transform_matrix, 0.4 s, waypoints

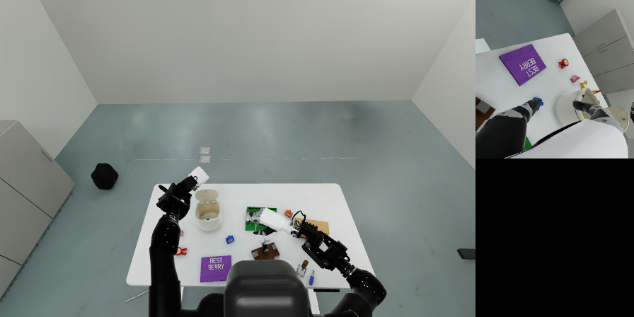R 382 -22 190, -16 83 -53, 51 53 68, 41, tips -25 130 203, -31 186 213, -39 127 163, -60 130 156, -81 134 150. L 638 235 178, 14 14 -98, 81 -59 3, 0, tips 29 123 188, 30 160 196, 37 127 148, 58 132 141, 79 136 135. Camera -72 22 1126, 69 1 -73, -2 -100 -3
right matrix: -0.845 0.511 -0.161 0.382 0.162 0.531 0.831 -0.022 0.510 0.676 -0.532 0.190; gripper: 0.041; thumb: -0.025 0.130 0.203; index: -0.031 0.186 0.213; middle: -0.039 0.127 0.163; ring: -0.060 0.130 0.156; little: -0.081 0.134 0.150
left matrix: 0.573 0.808 0.136 0.638 0.797 -0.589 0.138 0.235 0.192 0.029 -0.981 0.178; gripper: 0.000; thumb: 0.029 0.123 0.188; index: 0.030 0.160 0.196; middle: 0.037 0.127 0.148; ring: 0.058 0.132 0.141; little: 0.079 0.136 0.135

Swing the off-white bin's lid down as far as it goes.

right matrix: -0.844 0.511 -0.162 0.382 0.162 0.532 0.831 -0.022 0.511 0.675 -0.532 0.190; gripper: 0.046; thumb: -0.025 0.131 0.202; index: -0.032 0.185 0.214
left matrix: 0.575 0.807 0.133 0.637 0.796 -0.590 0.137 0.233 0.189 0.027 -0.982 0.176
